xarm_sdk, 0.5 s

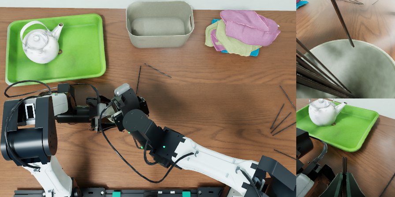R 293 105 188, 77 52 -38, 55 -83 -1, 3. L 274 118 63, 6 -97 -23, -100 -6 0, 66. Camera 44 39 904, 33 -3 -94, -1 -100 3
right.set_servo_cartesian([292.8, 104.8, 188.2, -177.8, -67.5, 31.6])
right.set_gripper_position(26)
left.set_servo_cartesian([274.2, 118.0, 63.4, -179.3, -76.5, -87.1])
left.set_gripper_position(617)

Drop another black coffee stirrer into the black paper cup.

right.set_servo_cartesian([280.8, 118.4, 140.5, -180.5, -69.9, 38.5])
right.set_gripper_position(0)
left.set_servo_cartesian([274.0, 117.9, 63.5, -179.8, -76.5, -86.7])
left.set_gripper_position(610)
